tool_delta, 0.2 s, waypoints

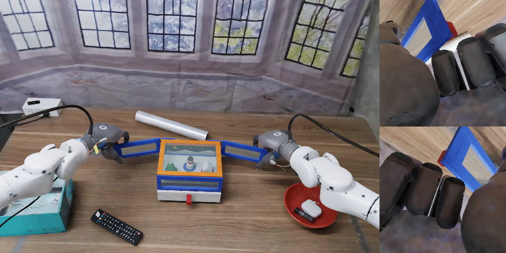R 254 798 700, -5 97 24, -5 24 -97, 59, tips -56 -126 238, -53 -201 238, -17 -140 136, 2 -141 135, 18 -144 125. L -202 799 713, 7 97 24, 2 -24 97, 54, tips -66 133 229, -64 197 229, -28 144 137, -6 148 132, 11 151 128. Camera 918, 2 69 72, 100 -3 0

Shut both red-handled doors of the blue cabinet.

R489531494496494501499 L491468494504494498502t500501500i500500500m500500500l500500500
